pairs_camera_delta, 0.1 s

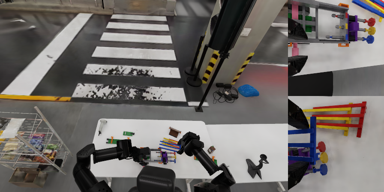R 305 463 1297, -28 62 73, -24 69 -68, 69. L 12 551 1241, 47 61 63, -2 72 -69, 34. Camera 1398, 3 -69 -72

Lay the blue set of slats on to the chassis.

R: position x=-36 y=-3 z=-10 rotation rx=+0.5 ry=-1.6 rz=-1.8 grip=-41 | L: position x=-1 y=+18 z=-24 rotation rx=+0.2 ry=+0.1 rz=-0.1 grip=-1
